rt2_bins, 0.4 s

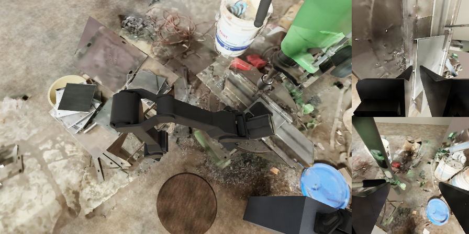R 351 -307 272, 76 2 -65, 1 -100 -2, 86. L 205 29 76, 58 -33 -74, 65 -35 67, 10. Camera -117 167 738, 34 16 -93, 41 -91 -1

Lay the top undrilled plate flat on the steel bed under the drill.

0 128 128 128 128 128 128 0 131 127 128 128 128 128 241
